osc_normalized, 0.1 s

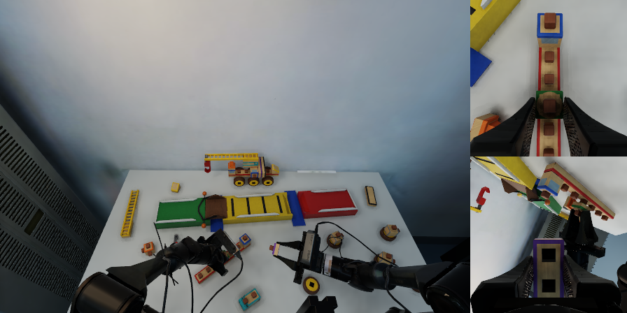R 193 -43 147, 40 89 -24, -87 28 -41, 31. L 214 139 51, 32 -40 -86, -78 -62 0, 30. Camera -112 80 872, 70 2 -72, 1 -100 -1

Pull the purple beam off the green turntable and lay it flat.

[0.000, 0.000, 0.000, 0.000, 0.000, 0.000, 1.00, -0.010, 0.003, -0.011, 0.006, 0.014, -0.007, 1.00]
